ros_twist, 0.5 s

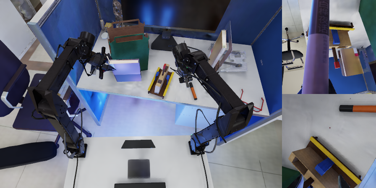R 338 -239 203, 46 -21 -86, -89 -18 -42, 41. L 357 109 230, 11 -71 -69, 98 -3 19, 19. Camera -164 0 858, 50 -2 -86, -3 -100 1

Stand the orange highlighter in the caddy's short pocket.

right_twist: {linear: {x: -0.066, y: -0.132, z: -0.120}, angular: {x: 0.96, y: -0.11, z: -1.41}}
right_gripper: {position: 0.042}
left_twist: {linear: {x: 0.000, y: 0.000, z: 0.000}, angular: {x: 0.00, y: 0.00, z: 0.00}}
left_gripper: {position: 0.000}
